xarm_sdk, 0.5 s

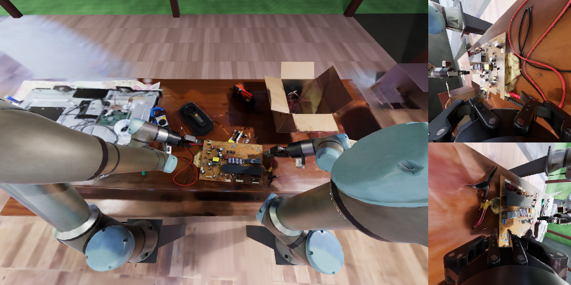R 395 -279 60, 16 70 -70, -3 71 70, 27. L 439 111 74, 6 -76 -65, 16 65 -74, 88. Camera 75 2 775, 48 1 -88, 1 -100 -1
right.set_servo_cartesian([395.4, -278.6, 59.7, 134.9, 7.9, 174.9])
right.set_gripper_position(262)
left.set_servo_cartesian([438.6, 111.5, 74.2, -131.4, 9.3, 176.3])
left.set_gripper_position(850)

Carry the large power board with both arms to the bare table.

right.set_servo_cartesian([395.5, -278.5, 59.6, 134.9, 7.8, 174.8])
right.set_gripper_position(263)
left.set_servo_cartesian([418.4, 103.6, 57.6, -128.1, 7.9, 175.0])
